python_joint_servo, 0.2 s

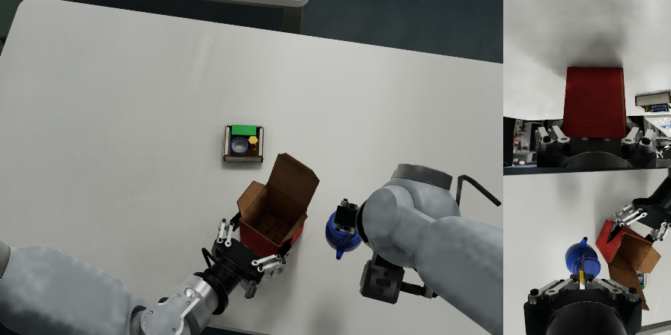R joints 94 63 -132 120 4 14 -28, 440 -175 209, 30 8 -95, 17 98 13, 6. L joints -28 -65 109 -117 93 30 56, 475 -58 74, 77 -49 -41, 53 85 -1, 79. Camera 104 -50 1204, 38 3 -92, 7 -100 0
right.servo_j([1.635, 1.098, -2.305, 2.099, 0.073, 0.251, -0.481])
right.gripper.move(0.006)
left.servo_j([-0.486, -1.133, 1.899, -2.038, 1.629, 0.530, 0.972])
left.gripper.move(0.079)

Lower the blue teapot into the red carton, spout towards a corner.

right.servo_j([1.641, 1.232, -2.195, 2.073, 0.120, 0.322, -0.548])
right.gripper.move(0.000)
left.gripper.move(0.072)
